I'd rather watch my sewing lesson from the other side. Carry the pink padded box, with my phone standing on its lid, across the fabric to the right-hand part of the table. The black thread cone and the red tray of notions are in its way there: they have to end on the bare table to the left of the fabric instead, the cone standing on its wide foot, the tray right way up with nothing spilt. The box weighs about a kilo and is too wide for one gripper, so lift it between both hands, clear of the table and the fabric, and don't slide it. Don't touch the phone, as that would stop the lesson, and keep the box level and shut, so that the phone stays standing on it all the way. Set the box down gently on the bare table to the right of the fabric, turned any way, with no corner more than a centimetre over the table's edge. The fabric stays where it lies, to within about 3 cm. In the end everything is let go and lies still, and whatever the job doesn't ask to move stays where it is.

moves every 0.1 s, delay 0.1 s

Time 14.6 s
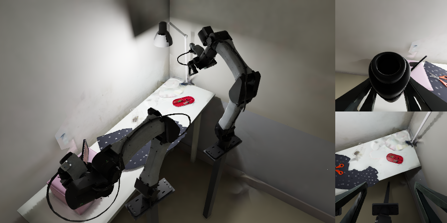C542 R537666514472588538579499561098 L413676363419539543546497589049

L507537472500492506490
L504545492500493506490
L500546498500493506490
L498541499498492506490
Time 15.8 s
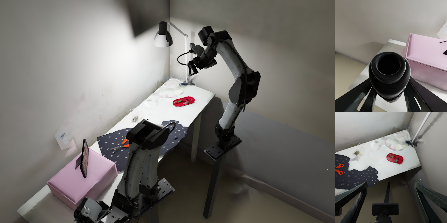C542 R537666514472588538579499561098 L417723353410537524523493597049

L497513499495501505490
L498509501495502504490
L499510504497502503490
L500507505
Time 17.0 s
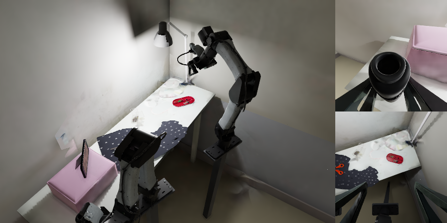C542 R537666514472588538579499561098 L416731351409536522523499597049

L501499504
L501499503
L501499502
hold
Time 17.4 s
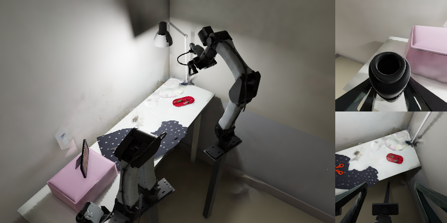C542 R537666514472588538579499561098 L416730352409535523524499597049

hold
hold
hold
hold
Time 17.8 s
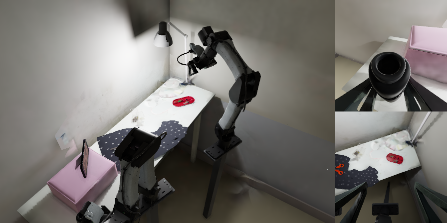C542 R537666514472588538579499561098 L416730353409535523524498597049

L499502499
L499505499
L499504499
L499504499
L500504499
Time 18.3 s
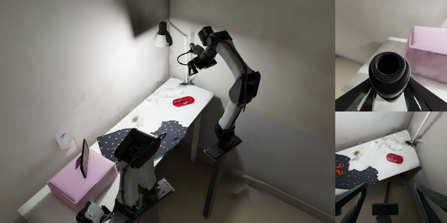C542 R537666514472588538579499561098 L416730353409534524525499597049

L500504499
L500505499
L500505499
L500504499
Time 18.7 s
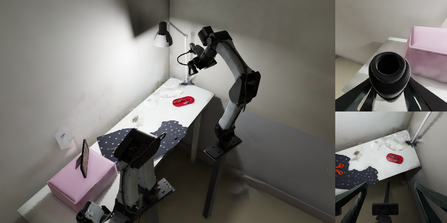C542 R537666514472588538579499561098 L416730353409534524525500597049

L501505499
L501505499501498498490
L501505499
L501505499501498497490
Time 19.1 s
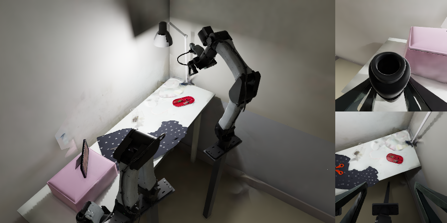C542 R537666514472588538579499561098 L416730353409533524526500597049

L501505499501498497490
L501505499501499497490
L501504499501499497540
L501504499501499497540
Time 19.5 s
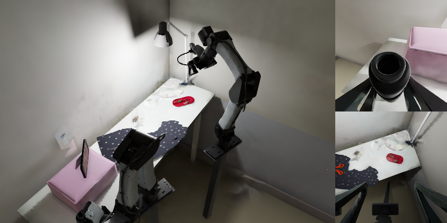C542 R537666514472588538579499561098 L416731353409533524525500597056

L500501499500500499532
L499496499499501502508
L498494499498501503500
L498494500498501503500
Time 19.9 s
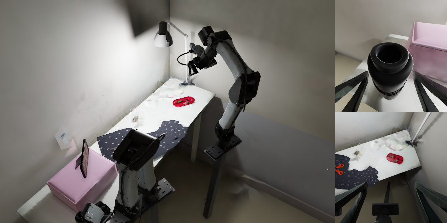C542 R537666514472588538579499561098 L416733353410537523523497597094

L498494500498501503500
L498494500498501503500
L502486499499501503500
L506477499
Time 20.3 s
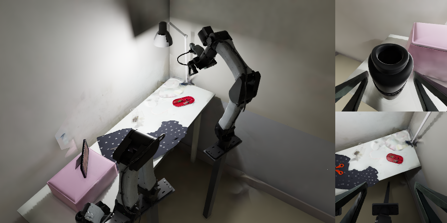C542 R537666514472588538579499561098 L416732353410536522523498597094

L510469498
L512466498
L515467501504501499500
L517468505506502498500
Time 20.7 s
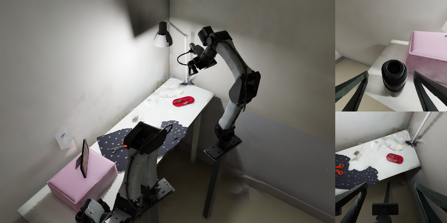C542 R537666514472588538579499561098 L418722350408534520523505597094

L517465514507504497500
L517462523507506497500
L511464546506513498500
L506467563506518498500
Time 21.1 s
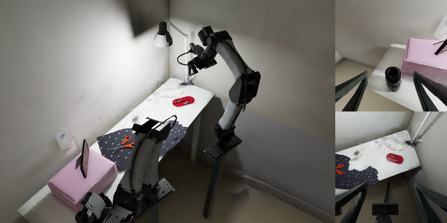C542 R537666514472588538579499561098 L421710351409535522526506596094

L501469581506523497500
L498468588506526497500
L498468583505524496500
L497471574505520494500
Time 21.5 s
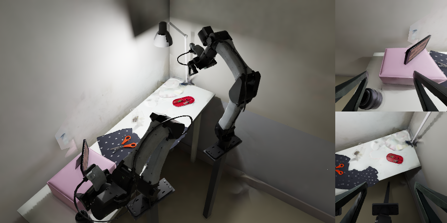C542 R537666514472588538579499561098 L421699376419534548553508584094

L495474564504516493500
L491474557502513494500
L490473555500512496500
L490474556499512497500
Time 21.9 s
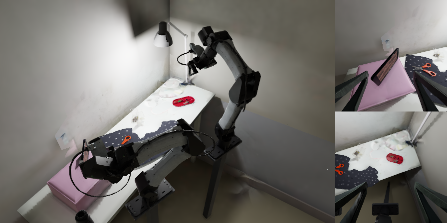C542 R537666514472588538579499561098 L423691403439536571577505564094

L496478561498513499500
L500482564497515499500
L510491567497516501500
L517496568498517502500
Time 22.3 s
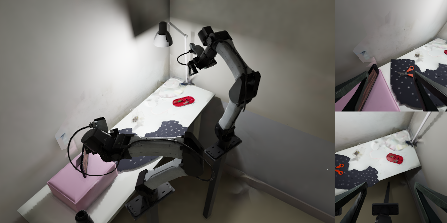C542 R537666514472588538579499561098 L428687427463540584592502539094

L527504566499517503500
L532509564499517504500
L535514563500517504500
L536520564500517503500
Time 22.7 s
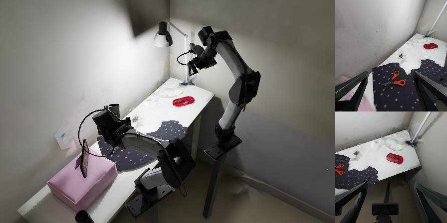C542 R537666514472588538579499561098 L442691451491543590600501509094

L536520565500517503500
L537517567502518504500
L538513569503519504500
L537505573506519505500
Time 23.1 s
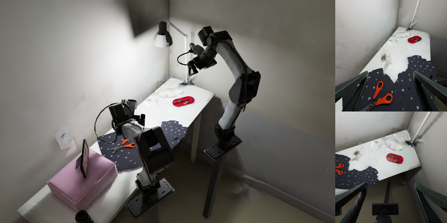C542 R537666514472588538579499561098 L461704470517550585598497481094

L538501576508520505500
L541503576508522504500
L544506575507524503500
L547508574506525502500
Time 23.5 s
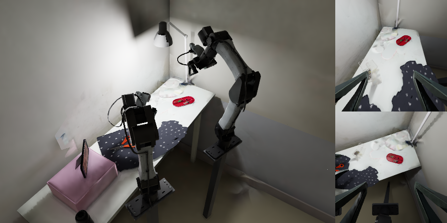C542 R537666514472588538579499561098 L476711493538550578590497457094

L549510570505526501500
L550514566503526501500
L547518556501524500500
L543521548499523500500
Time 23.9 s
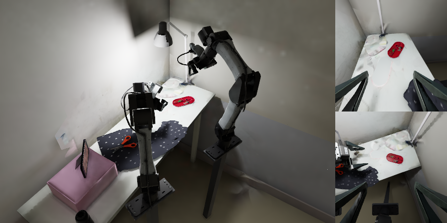C542 R537666514472588538579499561098 L492715517558547567576501434094

L538522539497521500500
L534521534496519500500
L535526528495516500500
L536530524494514500500
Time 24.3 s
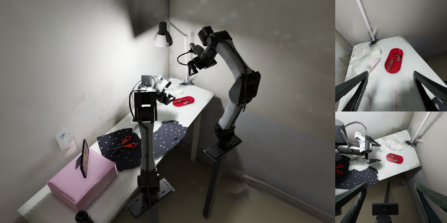C542 R537666514472588538579499561098 L505719534570546554560502420094

L535535518494510500500
L533537513494505500500
L520529504494502500500
L508517502495500500500
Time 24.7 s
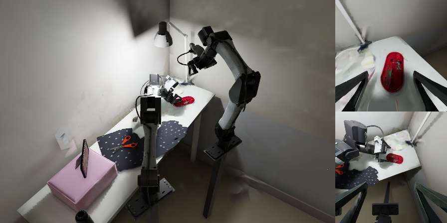C542 R537666514472588538579499561098 L517727541576547545551501414094

L498507502497499500500
L495504503
L494506503
L494508502498498500500
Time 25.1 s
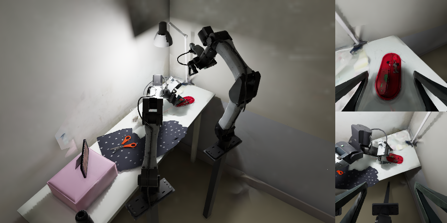C542 R537666514472588538579499561098 L520728541577547543549500413094

L494507502
L495507501
L497506501
L499504501
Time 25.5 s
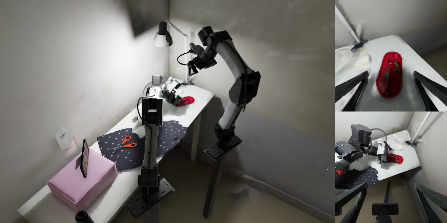C542 R537666514472588538579499561098 L519729541576548544550499414094

hold
hold
L500498501
L500497501
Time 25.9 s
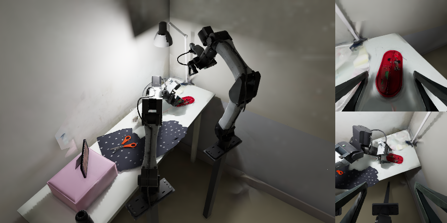C542 R537666514472588538579499561098 L518731541576548543550498414094

L500497501
L501497501
L501498500
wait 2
L505507502
L510515505
L513523508
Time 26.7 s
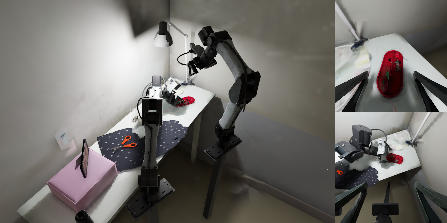C542 R537667514472588538579499561098 L518731542576548544551498414094

L514529510
L514528506
L511523505
L506515504
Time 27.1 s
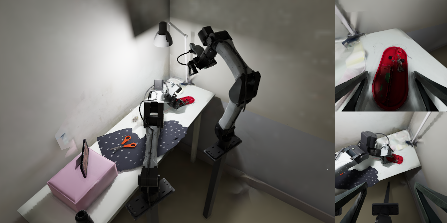C542 R537667514472588538579499561098 L521740543576549543551497414094

L503511505
L502506504
L502505502
L502505501
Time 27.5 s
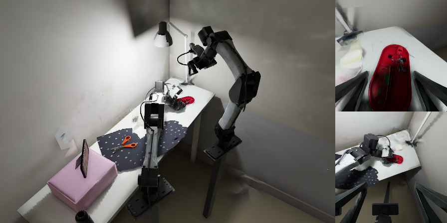C542 R537667514472588538579499561098 L522742544576548544551498414094

L502505501
L502505500
L502505500
L502505500
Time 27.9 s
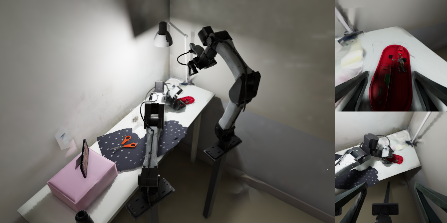C542 R537667514472588538579499561098 L522742544576548544551498414094

L502505500
L502504499
L501504498
L501504498
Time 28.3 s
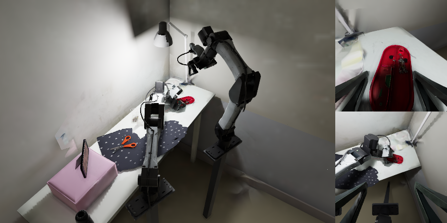C542 R537667514472588538579499561098 L522742545576547545551500414094

L501504498
L500504498
L500503498
L500504498
L500503498
L500504498
L500503498
L500503498
L500503498
L500503498
L500503498
L500503498
L500503498
L500503498
L500503498498499500494
L500503498498499500494
